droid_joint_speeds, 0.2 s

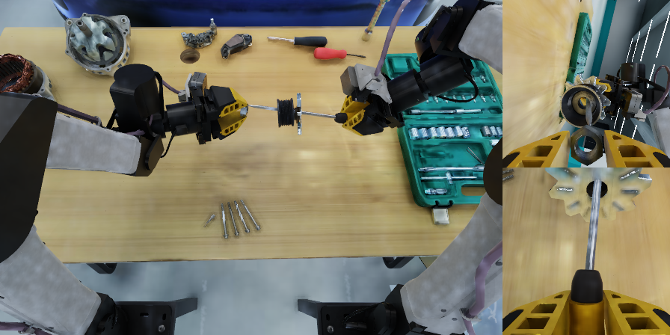R joints -12 118 91 -74 -40 -107, 366 -195 93, -2 66 -75, 100 3 -1, 22. L joints -10 111 42 52 61 -89, 372 15 112, 30 -94 -14, 26 -7 96, 24. Camera 64 -3 550, 40 -1 -92, 0 -100 1

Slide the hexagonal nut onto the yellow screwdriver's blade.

[0.00, 0.00, -0.01, 0.01, 0.00, 0.01, 1.00, -0.15, 0.00, 0.00, 0.03, -0.22, -0.01, 0.90]
